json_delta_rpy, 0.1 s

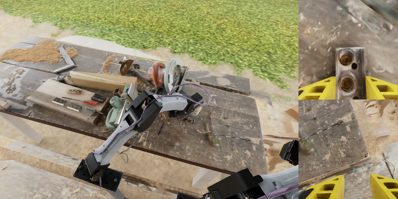R 203 -436 266, 47 -13 -87, -27 -96 -1, 29. L 448 -15 13, 46 36 -82, 63 -78 1, 32. Camera -107 -44 777, 60 19 -78, 30 -95 0

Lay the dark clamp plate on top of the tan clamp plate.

{"left": {"position": {"x": -9.3, "y": 7.0, "z": 12.7}, "rotation": {"roll": 0.1, "pitch": 0.0, "yaw": 1.5}, "grip": 0.00}}
